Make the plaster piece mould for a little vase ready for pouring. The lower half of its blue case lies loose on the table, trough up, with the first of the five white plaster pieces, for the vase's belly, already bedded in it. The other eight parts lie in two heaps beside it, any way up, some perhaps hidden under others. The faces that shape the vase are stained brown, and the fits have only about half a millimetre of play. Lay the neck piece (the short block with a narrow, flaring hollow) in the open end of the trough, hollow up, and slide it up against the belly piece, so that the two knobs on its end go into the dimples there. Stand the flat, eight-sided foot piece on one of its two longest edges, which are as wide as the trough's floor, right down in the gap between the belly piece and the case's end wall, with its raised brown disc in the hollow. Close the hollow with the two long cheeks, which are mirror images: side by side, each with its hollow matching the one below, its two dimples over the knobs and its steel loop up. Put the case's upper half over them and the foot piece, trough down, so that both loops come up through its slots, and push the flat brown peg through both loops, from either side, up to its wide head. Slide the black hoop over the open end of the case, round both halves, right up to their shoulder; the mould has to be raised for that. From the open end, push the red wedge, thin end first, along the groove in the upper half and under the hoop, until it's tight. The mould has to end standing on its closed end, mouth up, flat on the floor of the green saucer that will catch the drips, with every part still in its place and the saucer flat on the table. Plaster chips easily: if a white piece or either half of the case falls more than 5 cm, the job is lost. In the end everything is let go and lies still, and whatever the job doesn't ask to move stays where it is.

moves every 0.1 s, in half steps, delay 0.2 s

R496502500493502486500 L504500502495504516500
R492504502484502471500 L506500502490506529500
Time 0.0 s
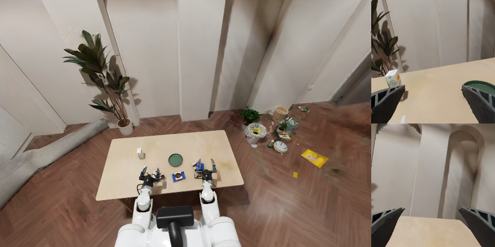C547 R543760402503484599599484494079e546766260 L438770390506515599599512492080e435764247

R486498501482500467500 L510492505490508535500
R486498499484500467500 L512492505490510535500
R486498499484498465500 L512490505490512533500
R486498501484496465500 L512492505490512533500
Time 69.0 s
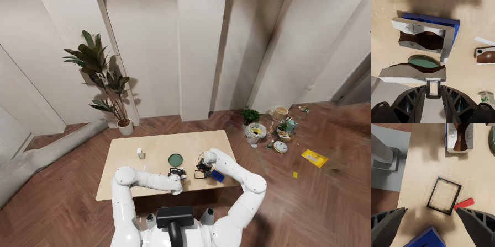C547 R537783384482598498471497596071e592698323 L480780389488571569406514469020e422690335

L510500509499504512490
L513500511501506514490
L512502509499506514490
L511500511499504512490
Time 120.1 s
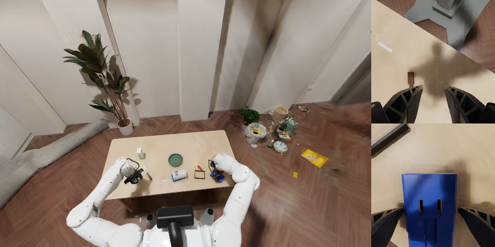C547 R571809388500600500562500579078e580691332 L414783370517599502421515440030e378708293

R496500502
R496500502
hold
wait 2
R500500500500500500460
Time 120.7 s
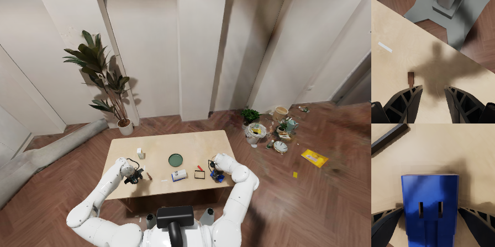C547 R570809388499600500562500579078e580691332 L414783370517599502421515440030e378708293

R500500500500500500460
R500500500500500500460
R500500500500500500460
R500500500500500500460
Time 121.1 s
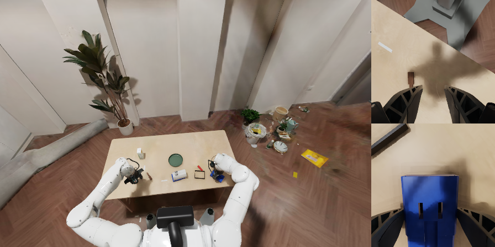C547 R570809388499600500562500579064e580691333 L414783370517599502421515440030e378708293

R500500500500500500460
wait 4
R486484501500494500490
R474466500500490500490
R452462503500482500490
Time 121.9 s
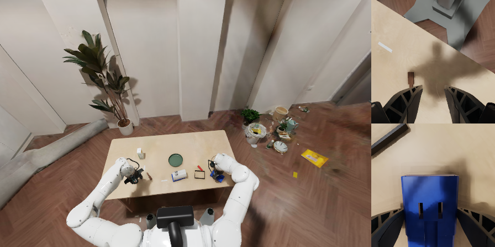C547 R569809388499600500561500579064e579690333 L414783370517599502421515440030e378708293

R438470506502476500490
R436478504500476500490
R436478504500476500490
R432476504500474500490
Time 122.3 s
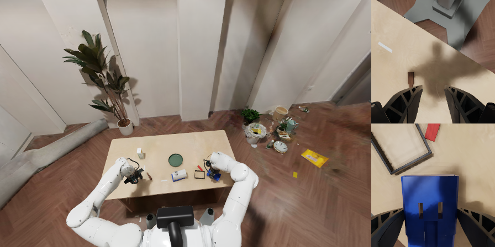C547 R559803388499600500549500587064e577686334 L414783370517599502421515440030e378708293

R432476504500474500490e479490509
R434476504502474500490e479492509
R430478504500476500490
R434478502500476500490
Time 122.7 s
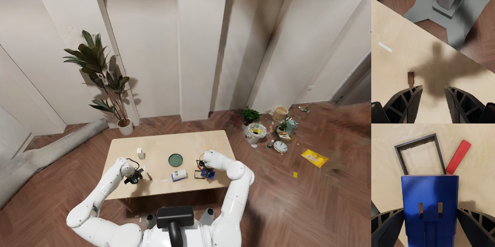C547 R544798389500600500531500595064e570683336 L414783370517599502421515440030e378708293

R434476506502476500490
R432476504500474500490
R432476504500474500490
R436476506502476500490
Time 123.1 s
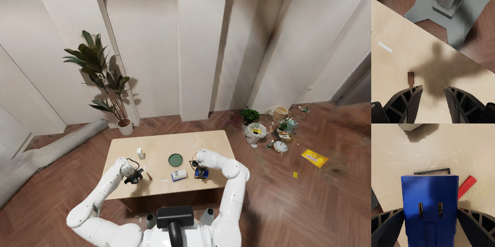C547 R532795389499600500516500599064e565681338 L414783370517599502421515440030e378708293

R434476506502476500490e467498508
R436478506500476500490e467500508
R434480504500476500490
R436482504500476500490
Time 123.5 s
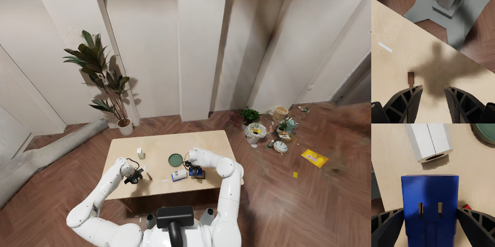C547 R519790390499600500499500600064e557679340 L414783370517599502421515440030e378708293

R438482504500478500490
R464488506502486498490
R470492504502488498490
R472490504500488500490
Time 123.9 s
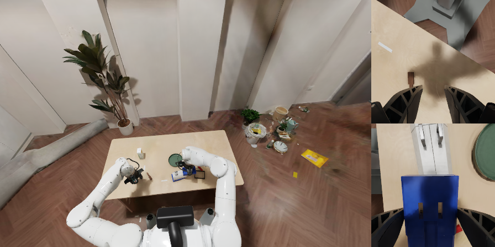C547 R508787391499600500484500599064e549679341 L414783370517599502421515440030e378708293

R470490504500490500490
R476494503502492500490
R480496501500492500490
R484496501500494500490
